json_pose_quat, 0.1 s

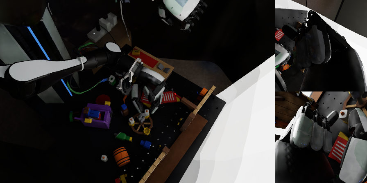R 499 15 42, 36 -51 -78, -86 -51 -6, 21, tips 39 95 69, 40 49 74, 24 75 5, 40 72 -8, 55 71 -20. L 434 268 212, -1 -1 -100, 100 1 -1, 22, tips 19 -96 80, 18 -47 81, 14 -73 18, 31 -74 7, 48 -74 -3. Camera 628 -214 665, -28 38 -88, 80 59 0
{"right": {"position": [0.499, 0.015, 0.042], "rotation": [0.137, 0.816, -0.473, 0.302], "gripper": 0.021, "thumb": [0.039, 0.095, 0.069], "index": [0.040, 0.049, 0.074], "middle": [0.024, 0.075, 0.005], "ring": [0.040, 0.072, -0.008], "little": [0.055, 0.071, -0.020]}, "left": {"position": [0.434, 0.268, 0.212], "rotation": [0.000, 0.705, 0.709, -0.008], "gripper": 0.022, "thumb": [0.019, -0.096, 0.080], "index": [0.018, -0.047, 0.081], "middle": [0.014, -0.073, 0.018], "ring": [0.031, -0.074, 0.007], "little": [0.048, -0.074, -0.003]}}

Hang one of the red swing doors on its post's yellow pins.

{"right": {"position": [0.495, 0.020, 0.062], "rotation": [0.137, 0.818, -0.472, 0.299], "gripper": 0.028, "index": [0.039, 0.049, 0.074]}, "left": {"rotation": [0.001, 0.705, 0.709, -0.008], "gripper": 0.027, "thumb": [0.019, -0.095, 0.079], "index": [0.018, -0.048, 0.081]}}
